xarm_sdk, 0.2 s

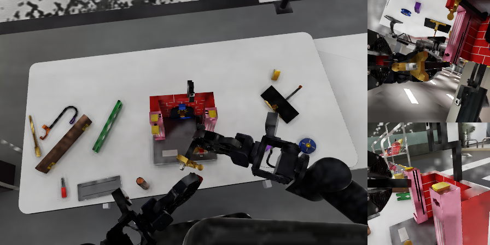R 354 -27 209, 52 77 -37, -30 -24 -92, 14. L 239 10 222, 50 -86 3, 25 17 95, 15. Camera 141 58 925, 35 -7 -93, -19 -98 0
right.set_servo_cartesian([354.0, -27.4, 209.4, -111.6, 6.0, -36.2])
right.set_gripper_position(120)
left.set_servo_cartesian([238.5, 10.0, 221.5, 88.5, 17.3, 29.9])
left.set_gripper_position(132)

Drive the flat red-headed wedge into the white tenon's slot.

right.set_servo_cartesian([354.2, -27.4, 209.6, -111.6, 6.1, -36.1])
right.set_gripper_position(0)
left.set_servo_cartesian([246.4, 15.3, 226.4, 87.6, 18.9, 29.6])
left.set_gripper_position(0)
